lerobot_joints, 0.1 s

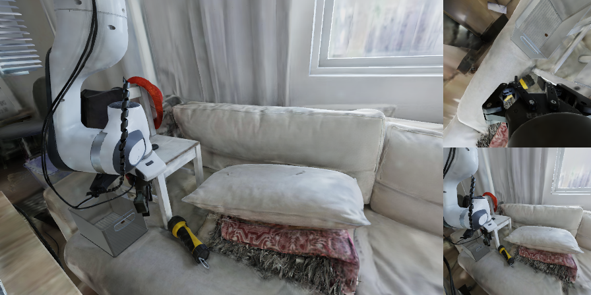R joints -7 54 3 -135 -35 192 76, 414 69 191, 3 16 -99, 73 68 13, 57. Camera 137 -480 655, 69 57 -45, 60 -80 -8
{"j1.pos": -6.7, "j2.pos": 53.6, "j3.pos": 3.2, "j4.pos": -135.1, "j5.pos": -34.9, "j6.pos": 191.6, "j7.pos": 75.5, "grip.pos": 65}

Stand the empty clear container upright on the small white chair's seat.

{"j1.pos": -0.8, "j2.pos": 51.3, "j3.pos": 1.7, "j4.pos": -135.4, "j5.pos": -39.6, "j6.pos": 187.8, "j7.pos": 70.0, "grip.pos": 62}
